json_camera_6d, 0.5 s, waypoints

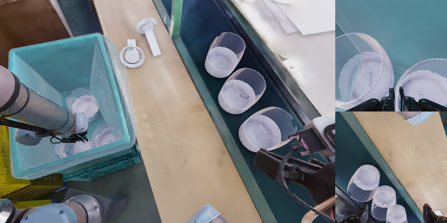R 221 89 332, 6 -6 100, -98 -20 4, 88. L -420 142 883, 28 59 76, -76 62 -21, 9. Camera 740, 6 -41 -91
{"right": {"position": [0.221, 0.089, 0.332], "rotation": [-0.197, 0.978, 0.073, -0.979, -0.200, 0.043], "gripper": 0.088}, "left": {"position": [-0.420, 0.142, 0.883], "rotation": [0.593, 0.513, -0.620, -0.755, 0.621, -0.209], "gripper": 0.009}}

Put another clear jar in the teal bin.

{"right": {"position": [0.221, 0.089, 0.332], "rotation": [-0.197, 0.978, 0.073, -0.979, -0.200, 0.043], "gripper": 0.088}, "left": {"position": [-0.419, 0.142, 0.881], "rotation": [0.593, 0.514, -0.620, -0.756, 0.620, -0.209], "gripper": 0.032}}
